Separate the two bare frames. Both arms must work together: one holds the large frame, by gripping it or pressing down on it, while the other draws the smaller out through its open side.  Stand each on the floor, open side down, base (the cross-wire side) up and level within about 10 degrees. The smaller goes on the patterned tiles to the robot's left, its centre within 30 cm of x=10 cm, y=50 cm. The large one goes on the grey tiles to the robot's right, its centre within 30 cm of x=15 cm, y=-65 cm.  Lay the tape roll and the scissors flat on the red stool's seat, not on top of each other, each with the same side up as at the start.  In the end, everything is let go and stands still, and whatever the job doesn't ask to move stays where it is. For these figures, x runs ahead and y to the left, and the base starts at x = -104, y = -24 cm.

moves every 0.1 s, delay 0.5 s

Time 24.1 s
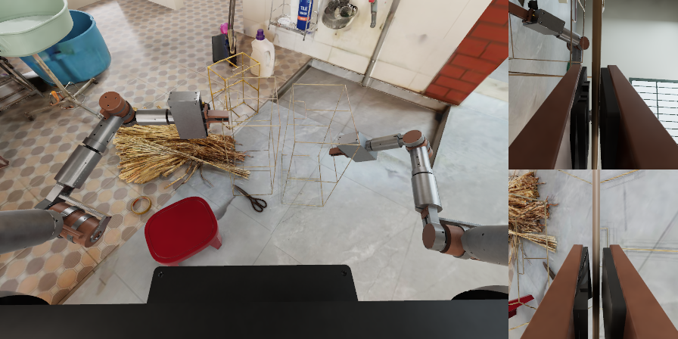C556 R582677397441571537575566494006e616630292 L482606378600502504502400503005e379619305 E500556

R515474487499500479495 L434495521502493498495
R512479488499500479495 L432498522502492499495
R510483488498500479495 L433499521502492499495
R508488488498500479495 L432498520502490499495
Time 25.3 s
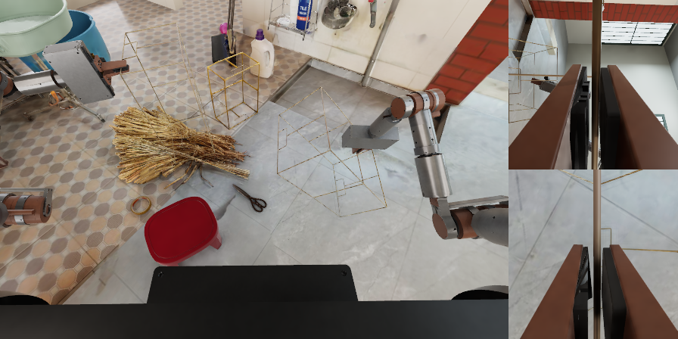C556 R597657381513594530599489491006e620624300 L407580398593496536496400500005e349609300 E500556

R492525494498500479495 L429502505503476499495
R491528494498500480495 L430503504504474498495e510518479
R489531494498499480495 L430505503505473499495e516519483
R490526495498499484495 L430506503505472499495
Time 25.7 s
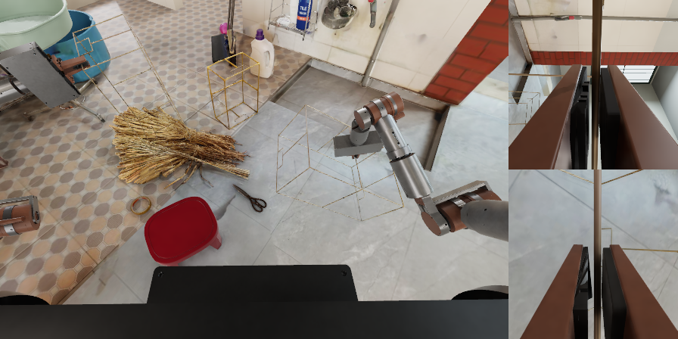C556 R596661379538588528592463491006e614623302 L381580402581491557492400496005e345613291 E500556

R492519497498500488495 L430507502505470499495
R496509499499500494495 L431509501505469499495
R498502500 L432510500505468499495
L439509500505470500495
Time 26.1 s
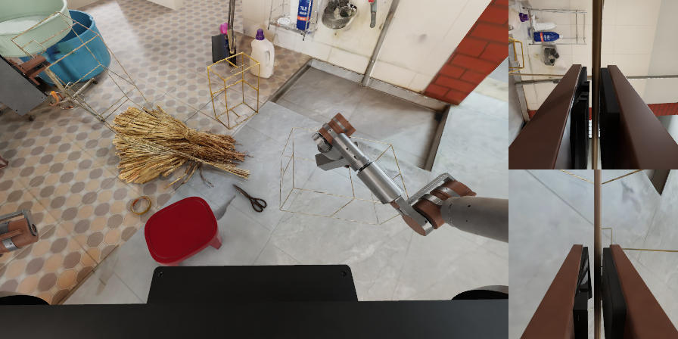C556 R594672376564573526576436492006e602622302 L351581405555486583492401489005e346619282 E500556

L447508500505472500495e536507517
L463505500504480500495e527503517
L478503500502488501495
L490501500501495501495
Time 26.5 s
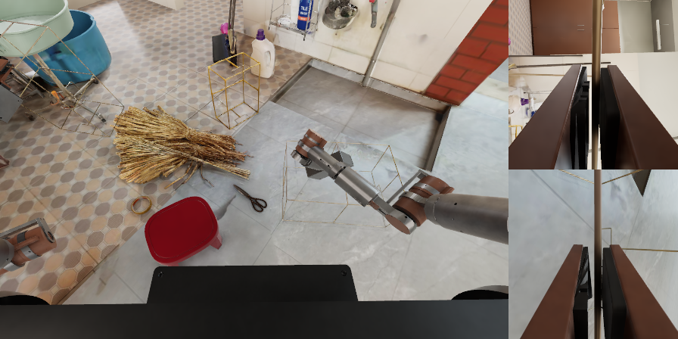C556 R591679374573564525567426495006e592621303 L320584406512479597497402479005e355626278 E500556

L498500500
hold
hold
hold
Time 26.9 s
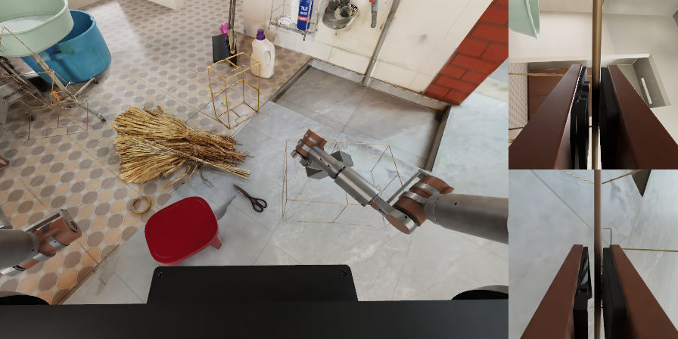C556 R591679375573564525567426495006e592621303 L300587405478473594504404473005e367628282 E500556

hold
hold
hold
hold
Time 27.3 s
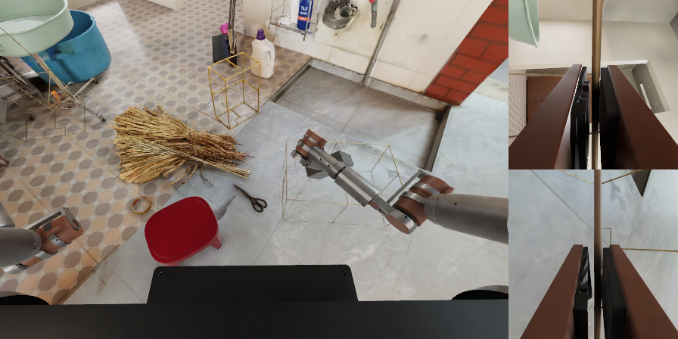C556 R591678375573564525567426495006e592621303 L298587405476472593505404473005e368628283 E500556

hold
hold
hold
hold
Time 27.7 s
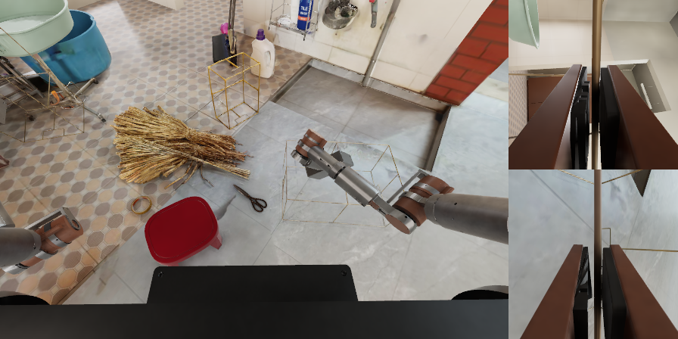C556 R591678375573564525567426495006e592621303 L298587405476472593506404473005e368628283 E500556

hold
R500507499 L500509501
R500513499501501501495 L499517501
R501514499 L499533502502500500495
R500512499 L499546504503500500495
R500510499 L497553504503500499495
R500509500 L497554505504499500495
R500505500 L496555505504499499495
L496555505504499499495
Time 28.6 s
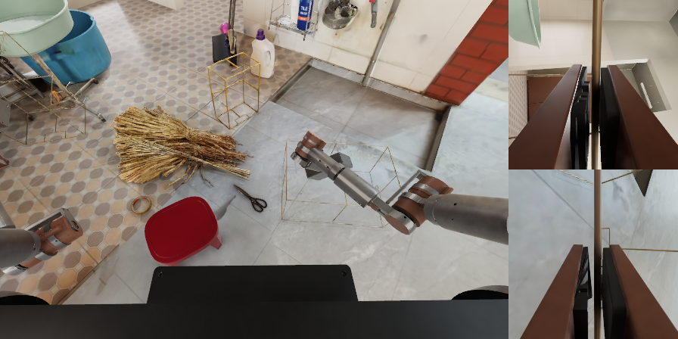C556 R591681375573564525567426494006e591621302 L298591406476471593508404472005e368628284 E500556

R500500500500500500517 L496544500503499500495
R500500500500500500517 L496533496
R500501500500500500507 L502523480501500500495
L506515464e521523478
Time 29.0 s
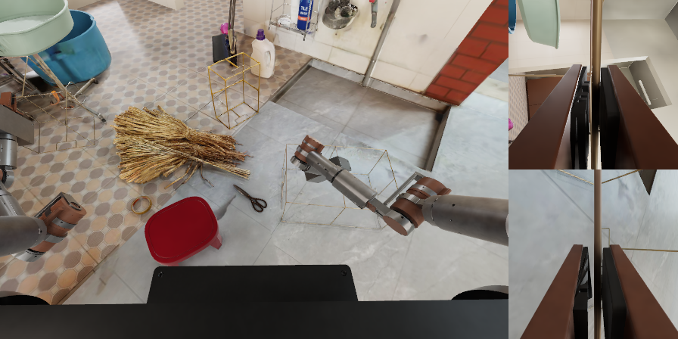C556 R592686374573564525567426494006e590621302 L298615408477467591509406468005e371626290 E500556

R493494497 L512516452
R486488495500500499500 L513516446
R476484492499496503500 L514518445
R470482489497493507500 L513519446
